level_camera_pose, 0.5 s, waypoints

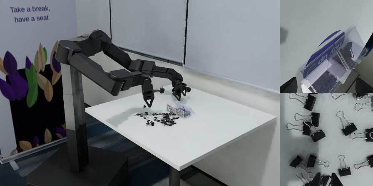R 62 725 1755, 13 99 1, 9 0 -100, 10. L 293 744 1950, 13 56 -82, 50 -75 -44, 60. Camera 802, 0 34 94, 100 0 0
R516681689513599501509500400010 L573686738513556418550425456060

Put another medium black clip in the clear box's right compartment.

R526679689524597506492508401000 L573686737513556418550425457061
